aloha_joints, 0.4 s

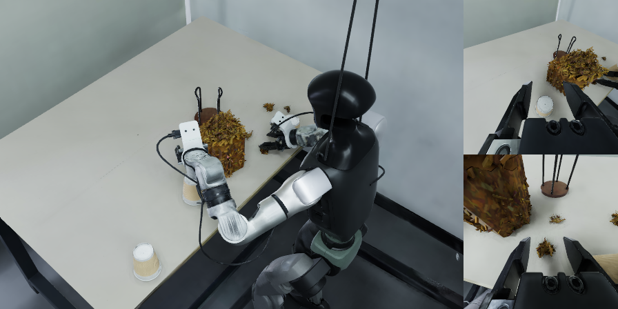R joints -3 -3 4 -41 3 65 5, 293 -110 44, 83 17 -52, 21 -98 1, 51. L joints -44 73 1 -11 -70 64 -18, 345 171 210, 71 -50 -49, -57 -82 1, 49. Camera -321 786 1145, 44 -52 -73, -76 -65 0
[-0.760, 1.276, 0.016, -0.191, -1.215, 1.125, -0.307, 0.60, -0.048, -0.044, 0.064, -0.714, 0.053, 1.137, 0.086, 0.62]

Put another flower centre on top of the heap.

[-0.760, 1.276, 0.016, -0.191, -1.215, 1.125, -0.307, 0.61, -0.039, -0.046, 0.075, -0.713, 0.063, 1.135, 0.090, 0.62]
